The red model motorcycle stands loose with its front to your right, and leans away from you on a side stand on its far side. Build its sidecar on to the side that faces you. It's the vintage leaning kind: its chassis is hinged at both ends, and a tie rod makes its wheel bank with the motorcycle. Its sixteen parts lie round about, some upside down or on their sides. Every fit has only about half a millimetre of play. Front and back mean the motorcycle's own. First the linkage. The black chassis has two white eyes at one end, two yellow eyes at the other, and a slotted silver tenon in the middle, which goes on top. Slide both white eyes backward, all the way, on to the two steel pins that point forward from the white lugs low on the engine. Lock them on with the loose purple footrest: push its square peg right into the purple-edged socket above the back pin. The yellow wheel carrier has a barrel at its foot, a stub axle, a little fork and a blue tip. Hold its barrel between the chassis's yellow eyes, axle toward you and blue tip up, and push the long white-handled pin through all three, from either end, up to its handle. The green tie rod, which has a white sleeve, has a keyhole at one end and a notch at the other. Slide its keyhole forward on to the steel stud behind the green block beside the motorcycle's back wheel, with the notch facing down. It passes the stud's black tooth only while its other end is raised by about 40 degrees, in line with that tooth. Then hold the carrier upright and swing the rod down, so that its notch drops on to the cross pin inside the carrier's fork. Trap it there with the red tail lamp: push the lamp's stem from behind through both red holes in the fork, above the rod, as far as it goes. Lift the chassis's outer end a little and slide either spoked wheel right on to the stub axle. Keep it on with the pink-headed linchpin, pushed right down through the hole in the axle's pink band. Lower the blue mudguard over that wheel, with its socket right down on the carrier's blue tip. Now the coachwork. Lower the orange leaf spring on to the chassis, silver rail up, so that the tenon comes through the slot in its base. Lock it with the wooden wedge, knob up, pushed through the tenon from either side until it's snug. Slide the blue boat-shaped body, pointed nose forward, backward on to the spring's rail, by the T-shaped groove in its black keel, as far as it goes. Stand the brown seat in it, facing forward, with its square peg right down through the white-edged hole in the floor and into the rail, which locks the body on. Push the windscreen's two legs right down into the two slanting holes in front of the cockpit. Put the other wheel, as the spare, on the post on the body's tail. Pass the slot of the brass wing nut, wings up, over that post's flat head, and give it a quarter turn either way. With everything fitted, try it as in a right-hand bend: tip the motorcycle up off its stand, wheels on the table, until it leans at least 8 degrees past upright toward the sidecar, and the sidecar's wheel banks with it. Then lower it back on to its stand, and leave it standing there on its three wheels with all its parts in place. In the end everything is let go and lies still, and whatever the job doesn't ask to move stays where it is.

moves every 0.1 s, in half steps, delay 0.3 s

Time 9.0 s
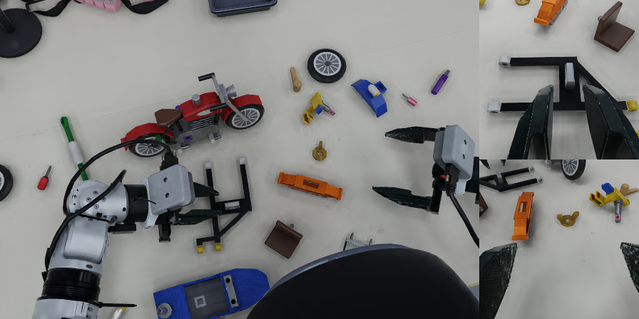C570 R553662307411537528530500595082e592635248 L497668291585550515517500401023e457637239

L515516498
L515516498
L515516500
L513516500
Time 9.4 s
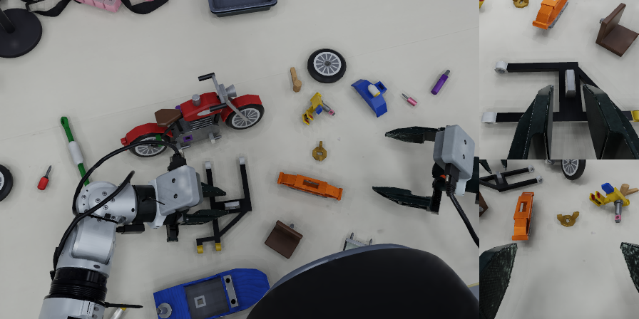C570 R553662307411537528530500595082e592635248 L499669292586550515517501401023e458638239

L509514498
L504508499
L502506499
L501506498
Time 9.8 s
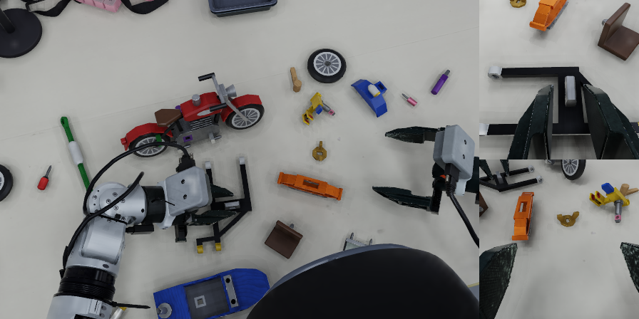C570 R553662307411537528530500595082e592635248 L502671292586550515517501401023e459639240

L501506498
L501504498
L501504498
hold
L501502498498500499476
L501502498498500499476
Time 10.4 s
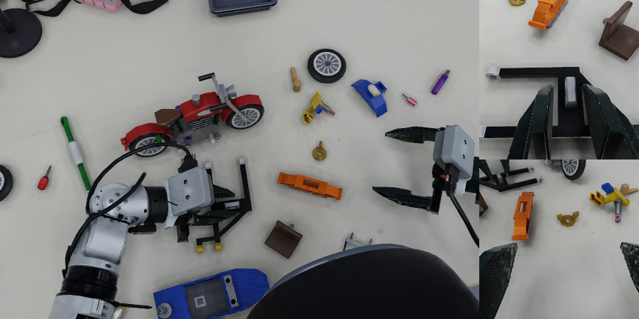C570 R553662307411537528530500595082e592635248 L502672292585550515517500401023e460639240

L501502498498500499489
L500502500498500499493
L500500500498500499493
L500502500500500500493
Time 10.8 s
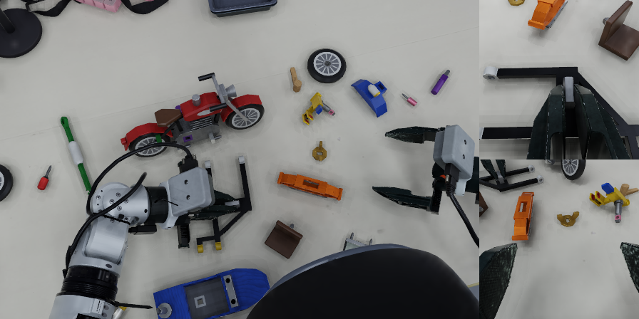C570 R553662307411537528530500595082e592635248 L502672292585550515517500401008e460639240

hold
hold
hold
hold
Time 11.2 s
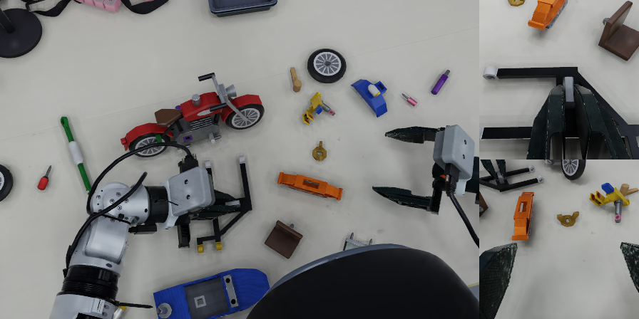C570 R553662307411537528530500595082e592635248 L502672292585550515517500401008e460639240

L499480498
L499460498
L501464517506492500492
L506474535513484500492
L506488543515480500492
L502490536514486502492
L500494529512490502493
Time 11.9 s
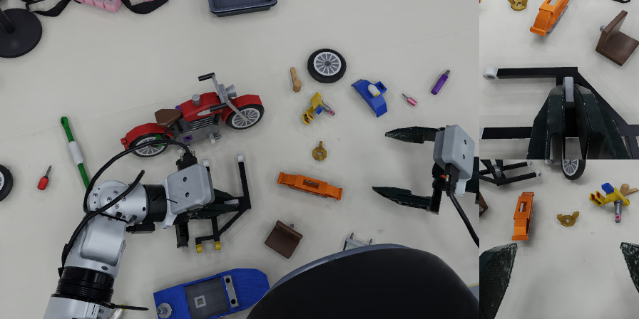C570 R553662307411537528530500595082e592635248 L502669293585551517519500402008e459638239

L497496524510490501493
L499496525510490501493
L498494520510492501493
L495498517508496500492
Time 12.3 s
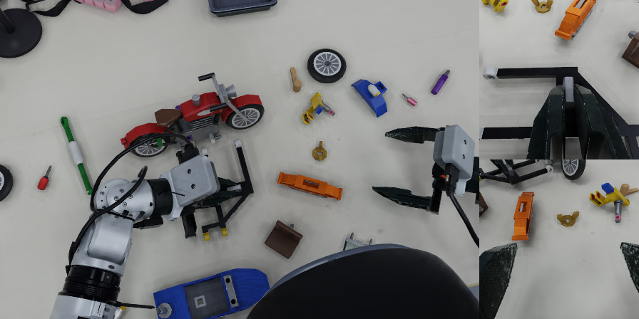C570 R553662307411537528530500595082e592635248 L503669298582551526528505404008e460639240

L492500514508496500492
L492500512508498500493
L495494511509498498492
L498494508
